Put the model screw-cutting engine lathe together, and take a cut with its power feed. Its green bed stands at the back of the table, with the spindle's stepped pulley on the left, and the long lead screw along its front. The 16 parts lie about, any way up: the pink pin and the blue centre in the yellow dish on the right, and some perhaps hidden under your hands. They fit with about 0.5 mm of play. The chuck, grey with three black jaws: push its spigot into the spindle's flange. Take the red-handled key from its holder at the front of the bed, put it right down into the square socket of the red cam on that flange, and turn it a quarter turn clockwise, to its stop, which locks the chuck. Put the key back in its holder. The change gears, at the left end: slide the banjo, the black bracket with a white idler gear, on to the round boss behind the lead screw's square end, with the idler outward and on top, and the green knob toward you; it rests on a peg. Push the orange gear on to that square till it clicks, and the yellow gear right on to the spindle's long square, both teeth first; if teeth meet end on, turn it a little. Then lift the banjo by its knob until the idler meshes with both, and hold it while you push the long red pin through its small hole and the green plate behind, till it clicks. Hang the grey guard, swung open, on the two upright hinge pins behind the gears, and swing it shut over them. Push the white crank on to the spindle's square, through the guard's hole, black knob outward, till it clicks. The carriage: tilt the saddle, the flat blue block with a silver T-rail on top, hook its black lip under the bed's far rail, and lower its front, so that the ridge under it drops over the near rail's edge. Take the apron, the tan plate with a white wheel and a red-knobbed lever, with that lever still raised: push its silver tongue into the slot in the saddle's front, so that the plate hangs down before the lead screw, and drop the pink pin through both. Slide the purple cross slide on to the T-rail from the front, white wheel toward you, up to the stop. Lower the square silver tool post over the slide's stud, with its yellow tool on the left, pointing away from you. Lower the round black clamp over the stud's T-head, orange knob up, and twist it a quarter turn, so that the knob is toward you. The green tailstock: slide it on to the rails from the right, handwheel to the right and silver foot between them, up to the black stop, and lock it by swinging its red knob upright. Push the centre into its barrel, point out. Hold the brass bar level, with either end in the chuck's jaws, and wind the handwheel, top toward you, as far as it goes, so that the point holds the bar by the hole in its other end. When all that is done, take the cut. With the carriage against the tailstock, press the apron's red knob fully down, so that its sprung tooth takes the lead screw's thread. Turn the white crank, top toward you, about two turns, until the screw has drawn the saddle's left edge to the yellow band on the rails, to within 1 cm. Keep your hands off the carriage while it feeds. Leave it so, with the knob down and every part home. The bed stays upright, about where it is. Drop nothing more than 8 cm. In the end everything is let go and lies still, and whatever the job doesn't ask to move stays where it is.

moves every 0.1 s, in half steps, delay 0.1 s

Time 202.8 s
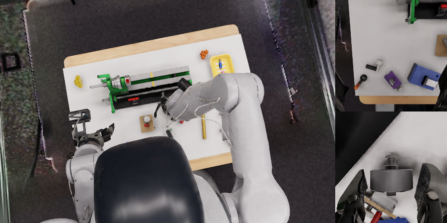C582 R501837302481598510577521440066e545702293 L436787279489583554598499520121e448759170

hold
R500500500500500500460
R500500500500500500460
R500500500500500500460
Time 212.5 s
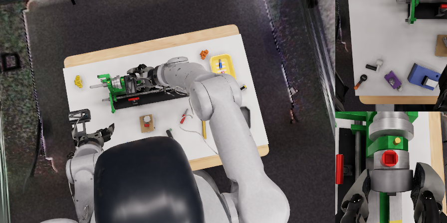C582 R464813329426566507484472595054e531702289 L436787279489583554598499520114e448759170

R494500498500500500505 L500500500500500500460
L500500500500500500460
L500500500500500500460
L500500500500500500460
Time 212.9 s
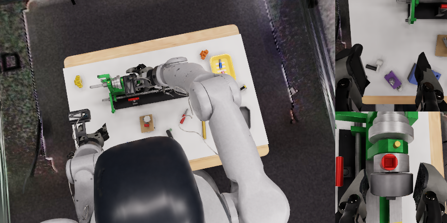C582 R464813329426566507484472595061e531702289 L436787279489583554598499520054e448759170

L500500500500500500476
L500500500500500500489
hold
hold
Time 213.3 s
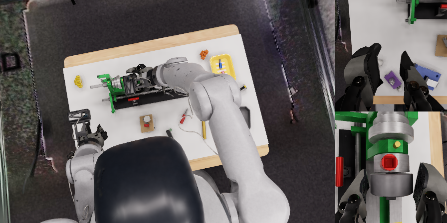C582 R464813329426566507484472595061e531702289 L436787279489583554598499520022e447760170

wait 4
R510492499 L509508509496514506500
R518484499 L520516520493528511500
R526478502 L526518526493532513500
R530478504 L526516526491532513500e493514538
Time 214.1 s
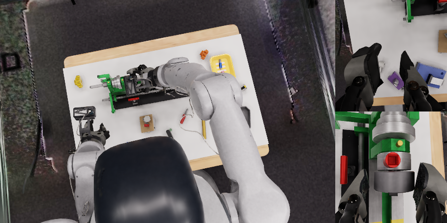C582 R465811328425566507484473595061e532700290 L439789281492585553600505508021e445761173

R530478504 L526516526491534513500e499512540
R530476504 L526516526493532511500
R534474505 L526518526493532513500
R540474505 L526518526491532513500
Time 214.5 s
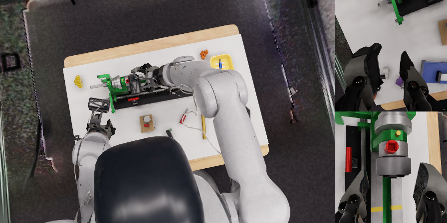C582 R470807328425566506484473595061e534694290 L444792286496587549597514483021e443764181

R548472508 L526516526491534513500e501508542
R553468510 L524514526493534513500e507506541
R557466515e542466505 L526516526493530513500
R559466515e546468504 L526518526491532513500
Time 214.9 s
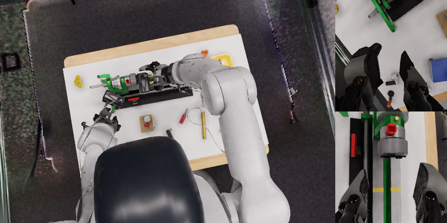C582 R479802328426567506483473595061e538688291 L449796291498590544588522459021e443765189

R557464515 L528516526491534513500e561494535
R535478509 L519510514496516506500
R515492507 L504504504
R504498500
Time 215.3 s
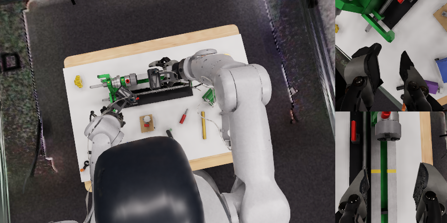C582 R487796330426566507484472595061e544683291 L453798295499591540578526443021e450765195

hold
hold
R504498502
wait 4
Re502502500 Le492502501
hold
hold
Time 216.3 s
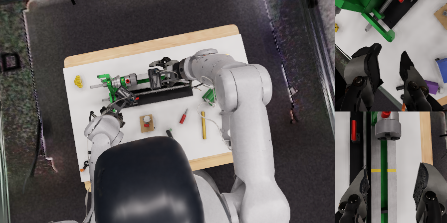C582 R487796330426566507484472595061e544683291 L453799295499592540578526443021e450765195

L504496502
L504496502
hold
hold
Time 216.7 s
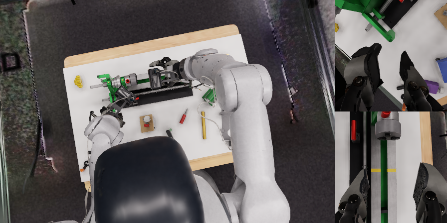C582 R487796330426566507484472595061e545682291 L453799295499592540578526443021e450765195

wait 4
R516488497 L506488504502514500500
R516488497 L506488504502514500500
R508494501 L498492502e494502500
L496498500e490502499
L496500500e488502499
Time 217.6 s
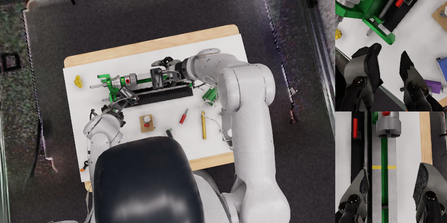C582 R489795330426567507484472595061e546681291 L454797296502591541574527438021e451765195

L496502500e486502499
L496500500e486502499
hold
Le486502499
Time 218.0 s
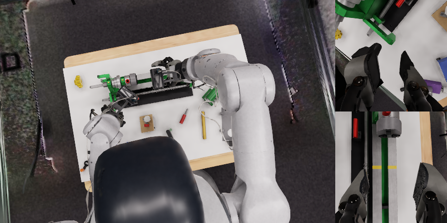C582 R489795330426567507484472595061e546681291 L454797296502591541574527438021e451765195

L496502498e484504497
L496502498e484504497
Le486502499
Le486502499
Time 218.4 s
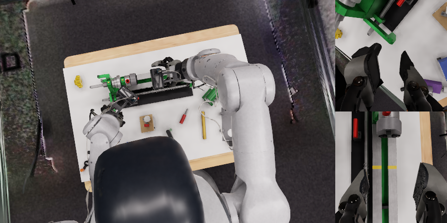C582 R489795330426566507484472595061e546681291 L454797296501591541574527439021e451765195

Re500502500 Le486502499
hold
Le488502499
Le488502499
Le488502499
R516486497 L506486504504516502500
R516486497 L506486504504516502500
R512492503 L500494504
R504500502
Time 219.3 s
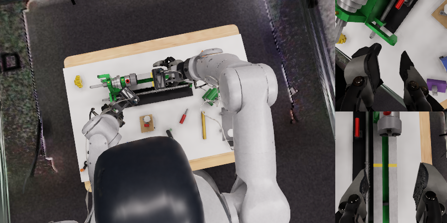C582 R491793329426566507484472595061e546679290 L455795296503590542569529434021e452764195

hold
hold
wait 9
R502498504486508501500
R503496508472516502500
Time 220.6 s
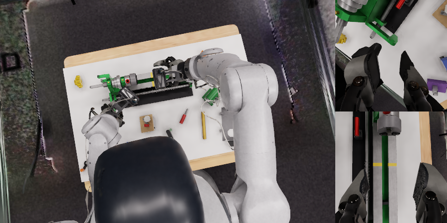C582 R491793330426567506485475596061e547679290 L454795296503590542569529434021e452764195

R501494514470518502500
R501494514470518502500
R501492514468520501500
R501494512468520499500
